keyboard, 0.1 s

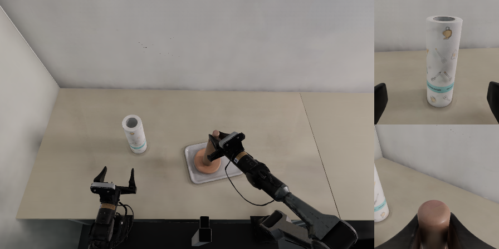R 122 790 389, -55 30 77, 81 1 58, 25. L -244 869 271, 7 20 98, 100 1 -7, 100. Camera 1084, 2 87 48, 100 -2 0

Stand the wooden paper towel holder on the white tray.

R> r1 x25
